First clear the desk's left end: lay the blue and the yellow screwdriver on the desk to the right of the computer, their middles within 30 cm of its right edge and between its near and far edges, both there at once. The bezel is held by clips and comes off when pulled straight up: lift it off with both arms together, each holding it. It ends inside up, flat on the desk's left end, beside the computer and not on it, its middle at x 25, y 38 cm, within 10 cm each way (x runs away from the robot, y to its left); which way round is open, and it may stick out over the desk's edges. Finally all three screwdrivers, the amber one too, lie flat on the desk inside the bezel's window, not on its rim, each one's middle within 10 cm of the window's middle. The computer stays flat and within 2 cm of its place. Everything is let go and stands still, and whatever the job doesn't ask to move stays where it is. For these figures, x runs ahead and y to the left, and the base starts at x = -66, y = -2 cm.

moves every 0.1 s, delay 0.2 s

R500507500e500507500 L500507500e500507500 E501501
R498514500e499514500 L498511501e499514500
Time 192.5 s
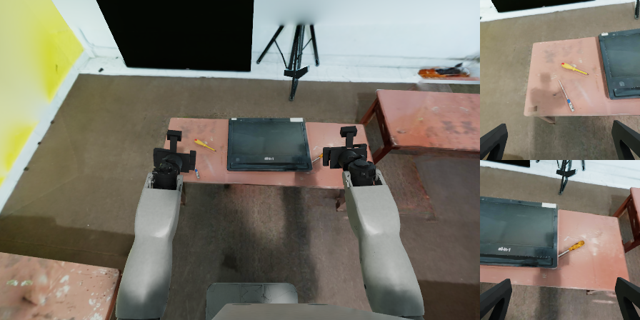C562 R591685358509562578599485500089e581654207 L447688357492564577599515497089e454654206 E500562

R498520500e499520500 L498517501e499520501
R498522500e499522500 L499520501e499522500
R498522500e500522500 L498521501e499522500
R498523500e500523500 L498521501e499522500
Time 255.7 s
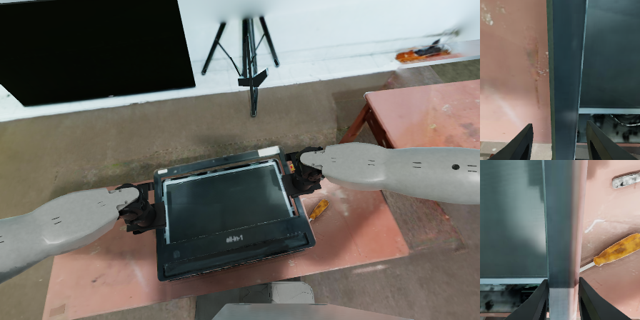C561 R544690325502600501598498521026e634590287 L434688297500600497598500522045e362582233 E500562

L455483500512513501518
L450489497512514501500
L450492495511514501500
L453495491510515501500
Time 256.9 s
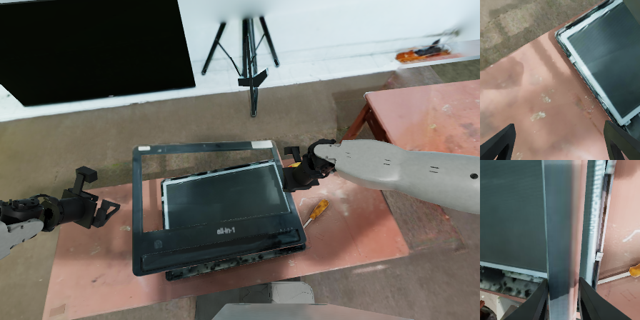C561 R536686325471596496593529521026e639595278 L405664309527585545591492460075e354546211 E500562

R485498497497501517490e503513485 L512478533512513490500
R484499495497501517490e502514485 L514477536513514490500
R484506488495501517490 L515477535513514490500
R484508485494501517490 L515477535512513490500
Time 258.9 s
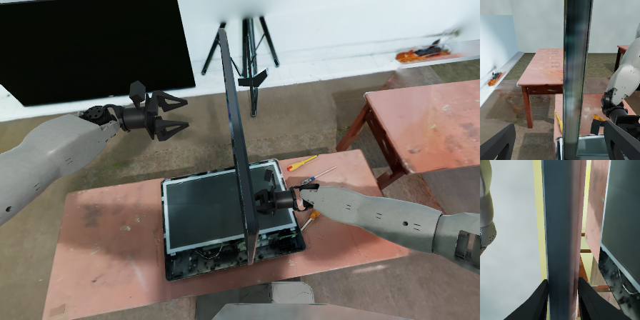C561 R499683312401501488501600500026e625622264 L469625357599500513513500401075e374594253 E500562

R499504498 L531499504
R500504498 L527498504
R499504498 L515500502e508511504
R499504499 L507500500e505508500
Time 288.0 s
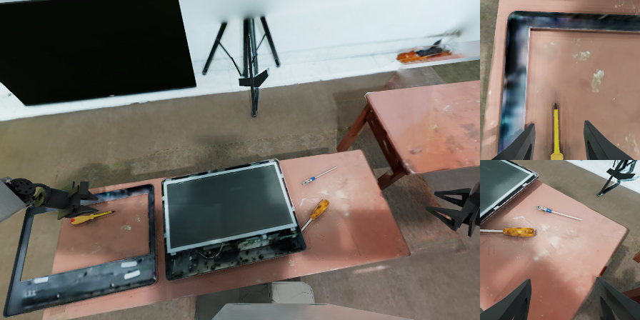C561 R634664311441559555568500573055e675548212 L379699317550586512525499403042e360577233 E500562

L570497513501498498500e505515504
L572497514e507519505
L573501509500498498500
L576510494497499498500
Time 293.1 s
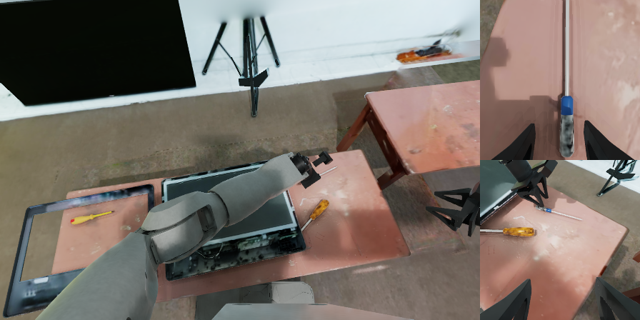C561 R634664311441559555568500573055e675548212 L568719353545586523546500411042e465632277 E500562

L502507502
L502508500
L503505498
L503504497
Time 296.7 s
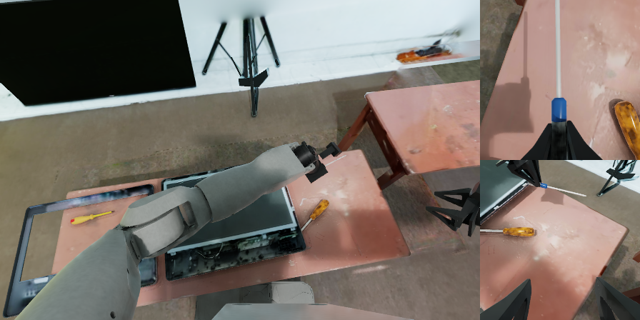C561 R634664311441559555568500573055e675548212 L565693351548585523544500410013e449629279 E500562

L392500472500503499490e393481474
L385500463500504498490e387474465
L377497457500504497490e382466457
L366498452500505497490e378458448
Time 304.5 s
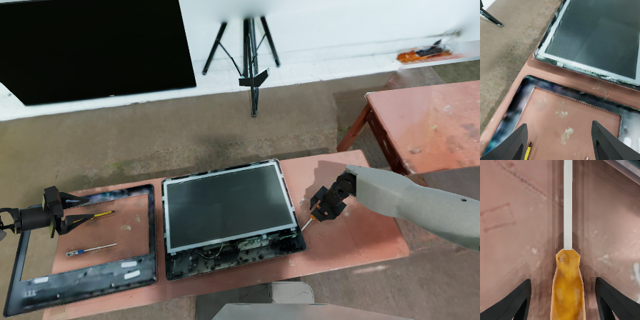C561 R571724317476594476430500571055e640611260 L388673307568562540552499415054e355556216 E500562

hold
R500501500500499500460
R500501500500499500460
R500501500500500500460
R501502499500500500474
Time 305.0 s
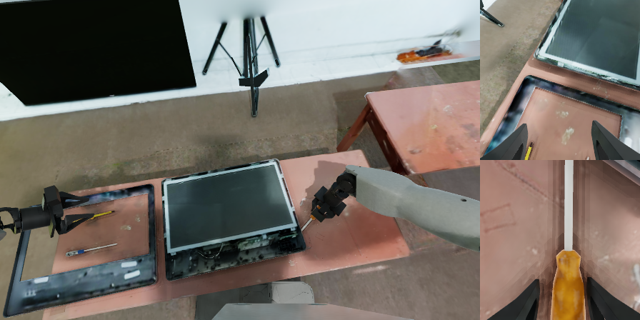C561 R571724317476594475429500571034e640611260 L388673307567562540552499415054e355556216 E500562

R501501500500500500474
R501501501500500500474
R511500511
R522500521
R535500535
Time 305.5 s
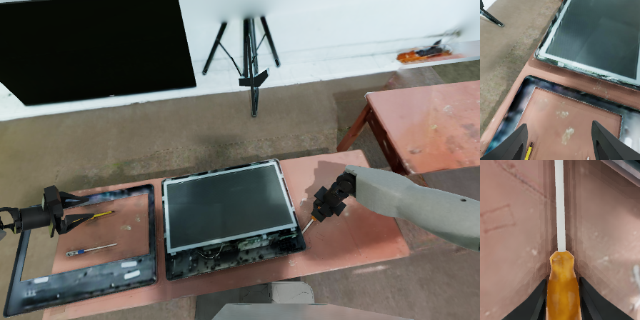C561 R571724317475594475429500570028e640611260 L388673307567562540552499415054e355556216 E500562

R543501541
R543486539501501497490
R536471533
R520455522
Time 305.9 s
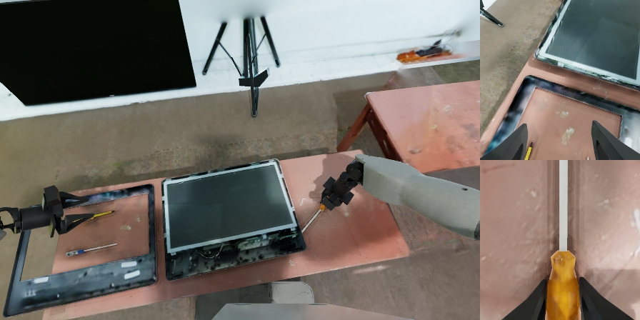C561 R582724328475593474428500570028e639609263 L388673307567562540552499415054e355556216 E500562

R509447516
R504450509
R506458506
R506468504e512490492
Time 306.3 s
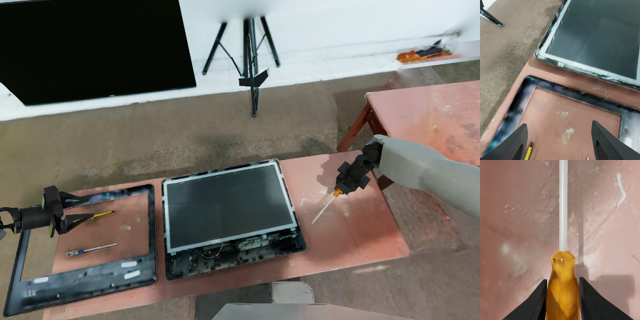C561 R590707335477594474428501570027e644602264 L388673307567562540552499415054e355556216 E500562

R504473504e509493493
R501486502
R500497498
R501502497
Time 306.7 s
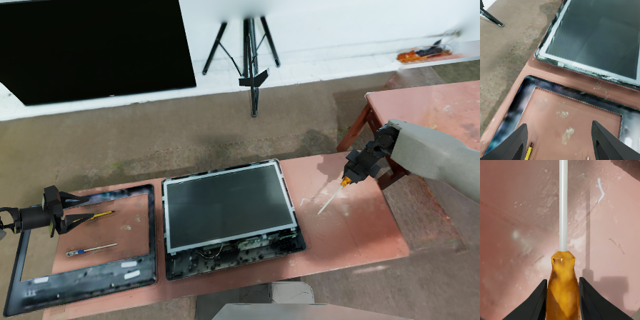C561 R591693338476594476429500570027e648598263 L388673307567562540552499415054e355556216 E500562

hold
hold
B500504506
B500509511
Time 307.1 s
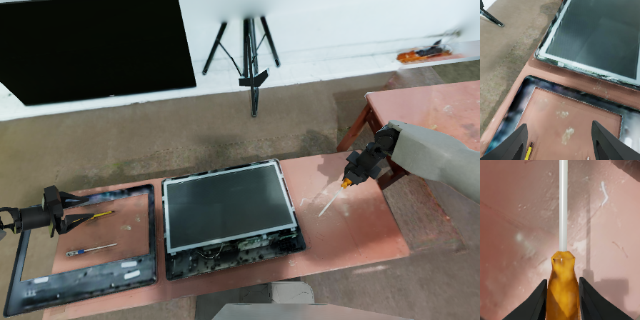C561 R592694337477594475428501570027e649597263 L388673307567562540552499415054e354556215 E500562

B500513516
B500516518
R498501501 B501516519
B501517519
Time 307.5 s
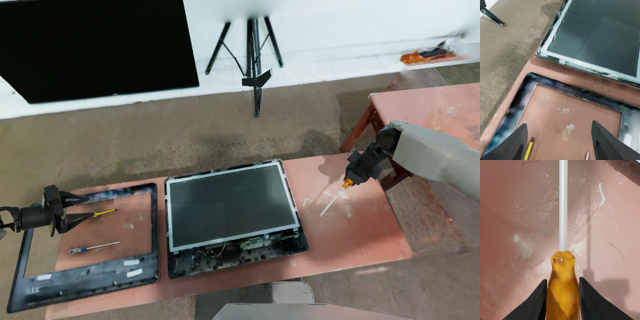C561 R591694337477594475428501570027e648597263 L387673307567562541552499415054e354556215 E500562

B501517519
B501517519
B501517518
B501516518
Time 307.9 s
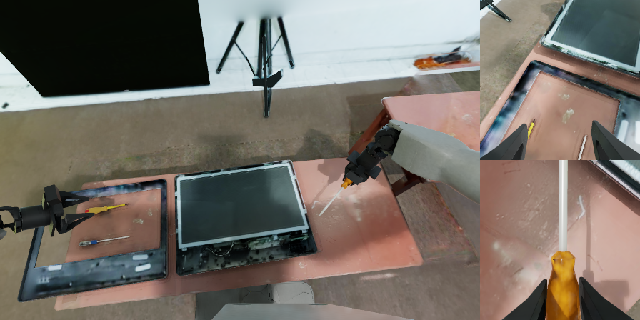C561 R589689330477594475429501570027e646592255 L385668302568562540551499414054e351551210 E500562

B501516518
B501516519
B501517519
B501517519
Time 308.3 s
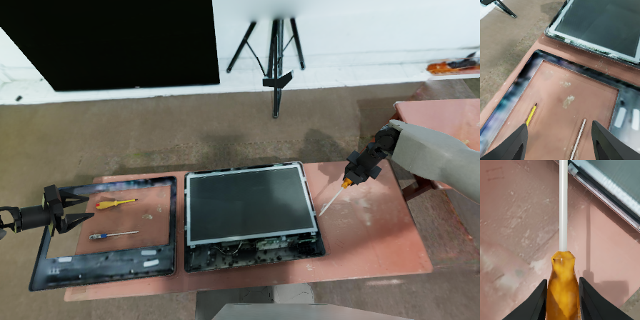C562 R590692330477594475429501570027e647596256 L386671302568562540552499414054e353554210 E500562

B501517518
B501517518
B501517518
B501517519
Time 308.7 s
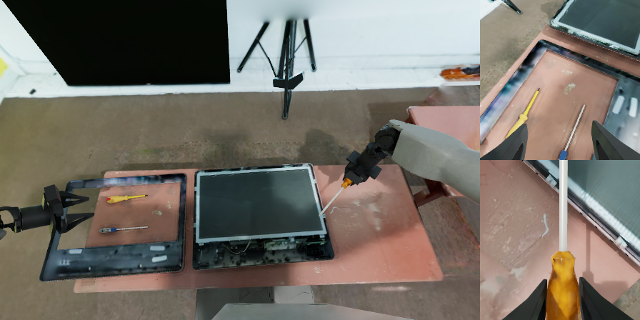C562 R592693332477594475428501570027e649597258 L388672303567562541552499415054e355555211 E500562

B501517519
B500516519
B500516518
B501516518
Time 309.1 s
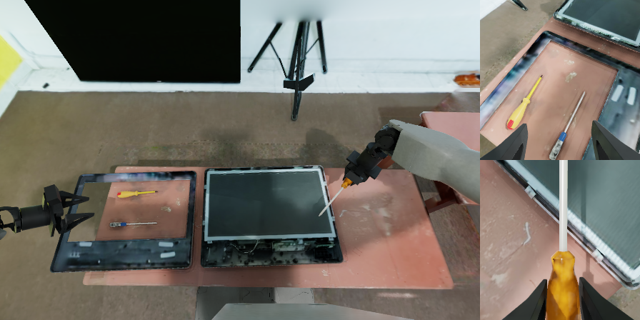C562 R590691330477594475428501570027e648594256 L386670301567562541552499415054e353553209 E500562

B501517518
B501517519
B501517519
B501517519
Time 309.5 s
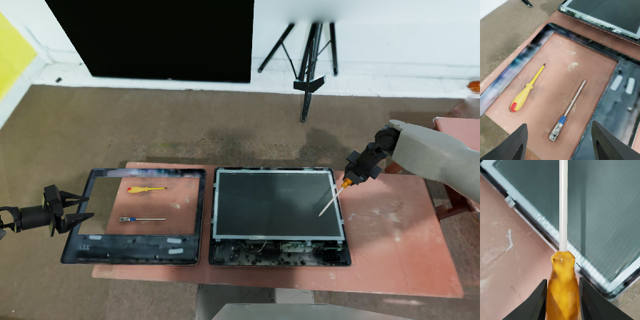C562 R593692331477594475429501570027e650596256 L389671302568562541552499415054e356554210 E500562

B501516518
B501516518
B501516518
B501517518
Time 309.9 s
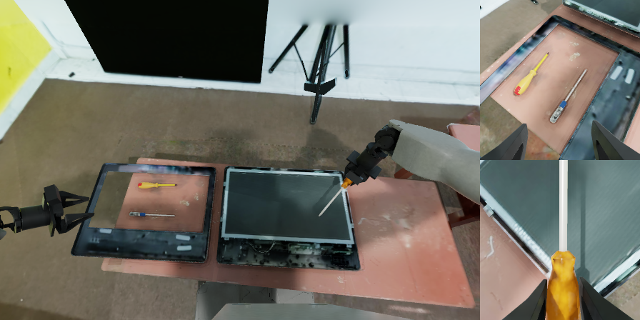C562 R591687328477594475429501570027e648591253 L387666300568562540552499414054e354549208 E500562

B500517519
B500517519
B500517519
B500517519
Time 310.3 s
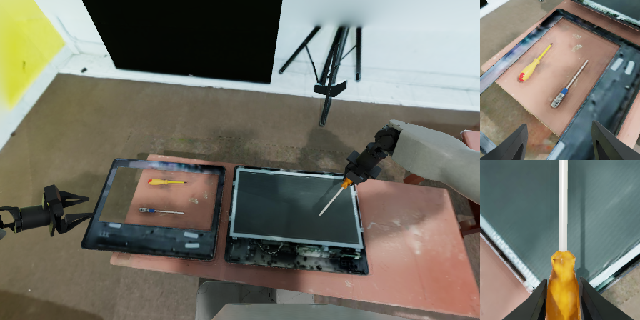C562 R597693332477594475428501569027e655596258 L393671301567562541553499415054e361554209 E500562

B500517518
B499517518
B499516518
B499516518
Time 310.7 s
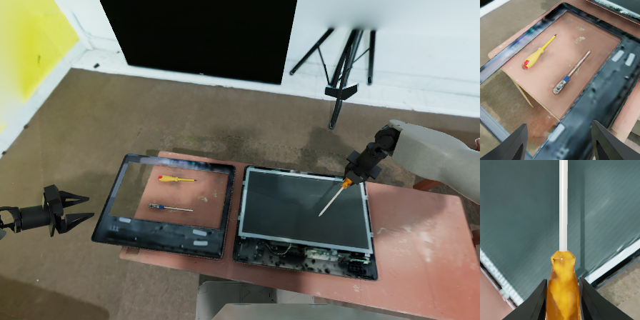C562 R592693330477594475429501570027e649596255 L388672301568562540552499415054e355554209 E500562

B499516519
B499517519
B499513513
B499508507
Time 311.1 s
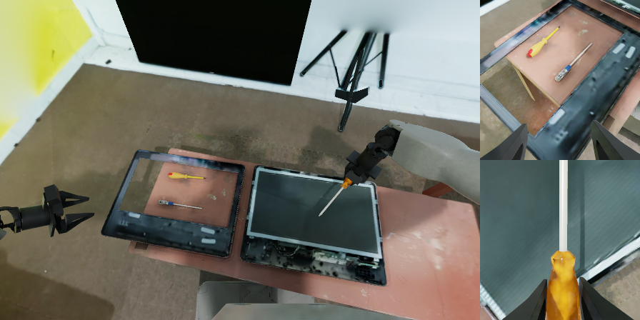C562 R592694331477594475429501570027e649597256 L388673302567562541552499415054e354556210 E500562

hold
hold
hold
hold
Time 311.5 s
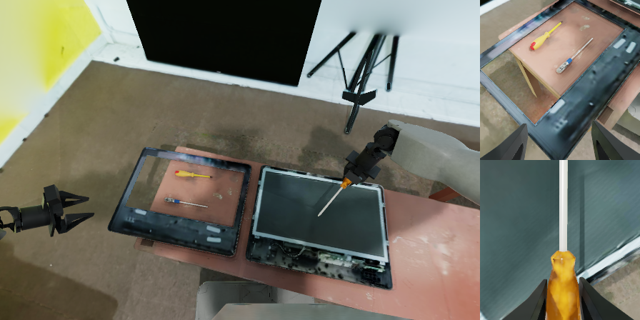C562 R594694331476594475429501571027e650598256 L390673304568562540551499414054e356556213 E500562

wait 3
R488500500500503501490
R476498501499505503490
R459496500498507505490
R448495501497508505490
R435495500496510506490
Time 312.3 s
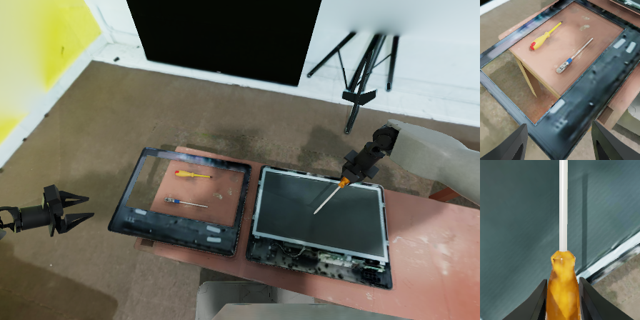C562 R590694331474593476434501575027e650599257 L390673304568562540551499414054e356556213 E500562

R429494501496511507490
R427493500496511508490
R427494499497512507490e473527506
R427496499497512506490e470529506
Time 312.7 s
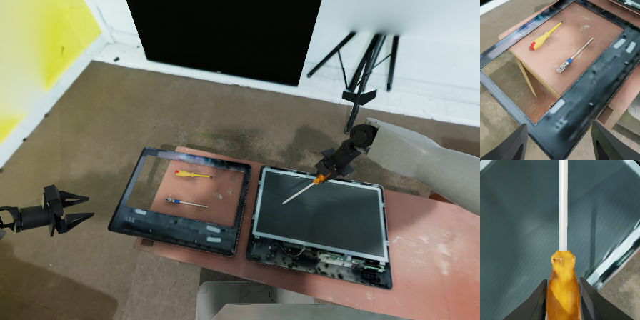C562 R566691333462590477447500585027e643604260 L390673304568562540551499414054e356556213 E500562

R425500496497512505490
R425504495497511502490
R425503497498511501490
R424504498499512499490
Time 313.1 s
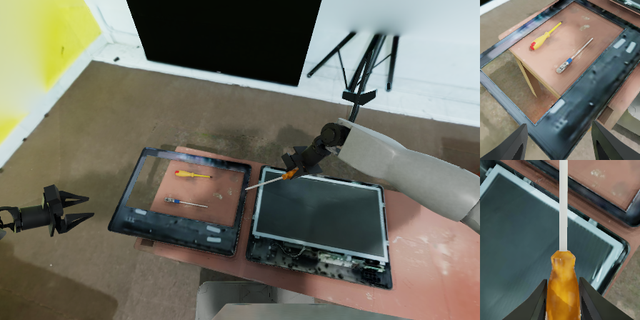C562 R540689335453587483465500594027e632613264 L390673304568562540551499414054e356556213 E500562

R425506499500512497490
R428509499501511496490
R452506498501506498490e463519504
R452508497500506496490e459518503
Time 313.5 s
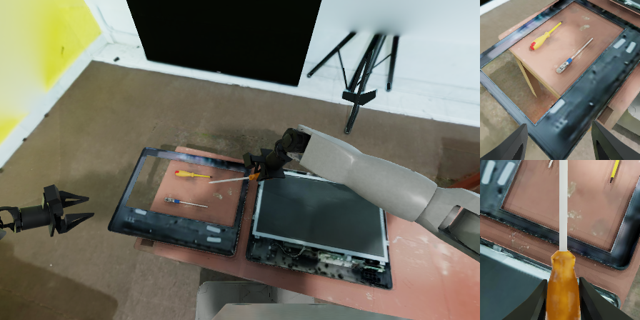C562 R512691335454588491484502599027e616622268 L390673304568562540551499414054e356556213 E500562

R449516500500510493490
R436520502501512492490
R433523497501509495490e434519501
R440532494501507496490e436518496
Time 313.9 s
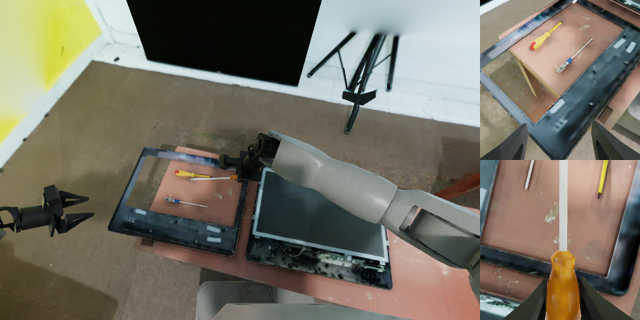C562 R494697338463593499499500600027e597629270 L390673304568562540551499414054e356556213 E500562

R461542494500505497490e450516491
R480546493499502498490
R495539496
R500529500
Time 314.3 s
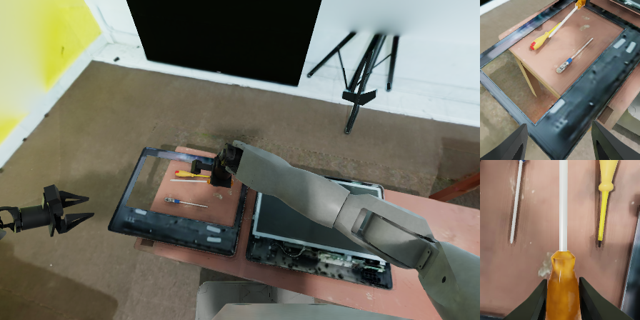C562 R476711335466594501505500600027e579634269 L390673304568562540551499414054e356556213 E500562

R499520502
R496514501
R493510498
R494509498
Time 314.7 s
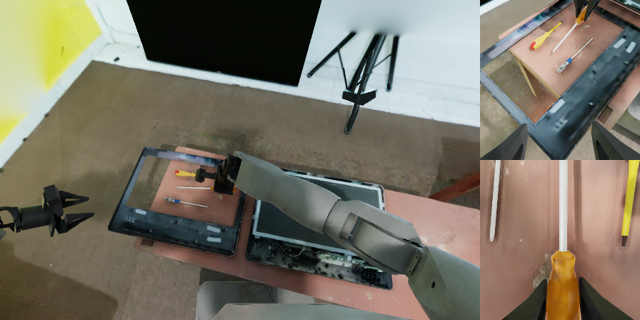C562 R479721336468595502506500600027e575636267 L390673304568562540551499414054e356556213 E500562

R496507499
R497506499
R497503500
R497501499
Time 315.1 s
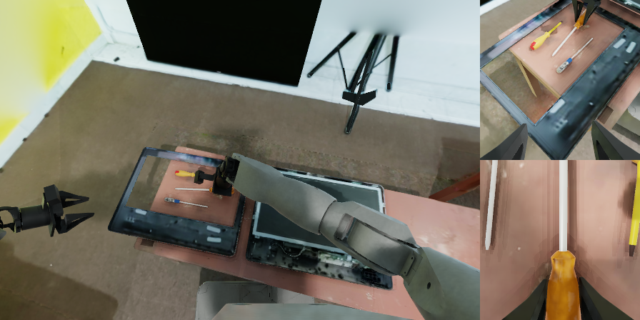C562 R478723335467594502506500600027e572636266 L390673304568562540551499414054e356556213 E500562

R496500499
R497501499
R497501499
R497501499
R497501499
hold
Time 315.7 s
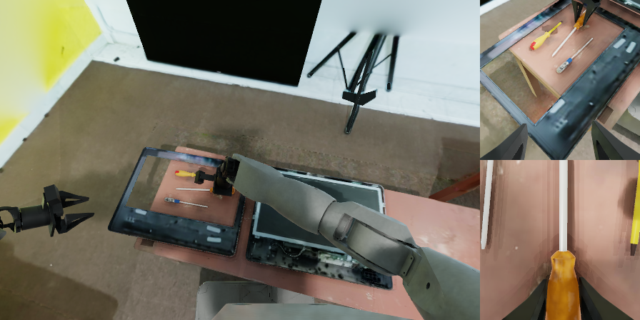C562 R478724335467594502506500600027e572636266 L390673304568562540551499414054e356556213 E500562

hold
R500501501500500500519
R500501500500500500519
R500500500500500500517
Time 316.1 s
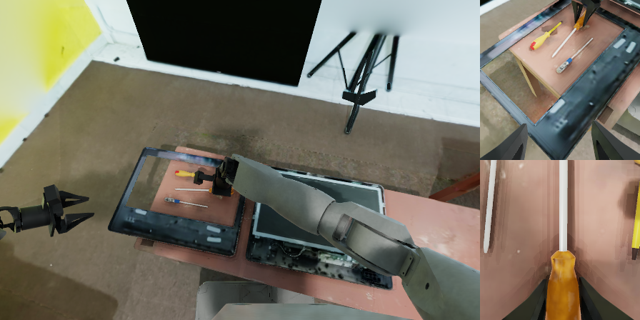C562 R477724335467594502506500600028e572636266 L390673304568562540551499414054e356556213 E500562

hold
R501502501
hold
hold
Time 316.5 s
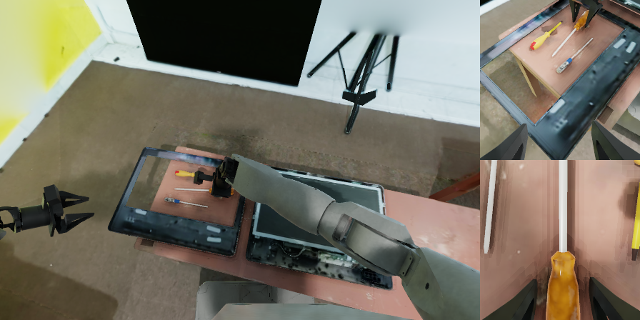C562 R477724335467594502506500600045e572636266 L390673304568562540551499414054e356556213 E500562

R500483500
R500466500
R504448500500501502500
R511440502501502502500
R525443497502504505511
R534449491501506507511
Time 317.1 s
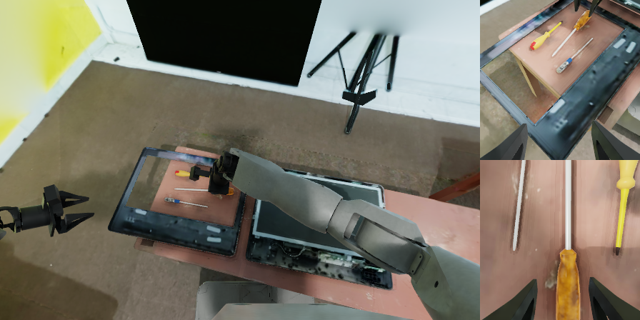C562 R476705334465594502507500600045e581635266 L390673304568562540551499414054e356556213 E500562

R540464485500507508506
R540476482500507507500e542510464
R531487480499505505500e531510466
R523491480499504504500
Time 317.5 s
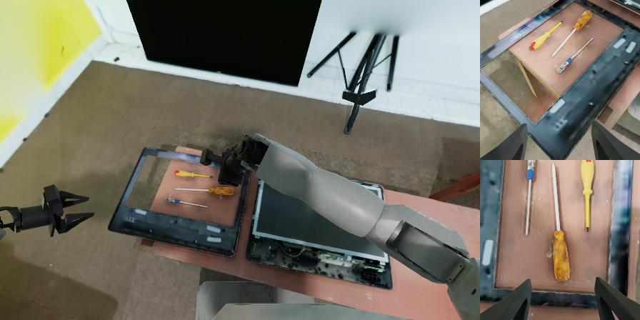C562 R487685334455589509516498599055e596635262 L390673304568562540551499414054e356556213 E500562

R510496487499501502500
R503500495
R501502501
R501501502
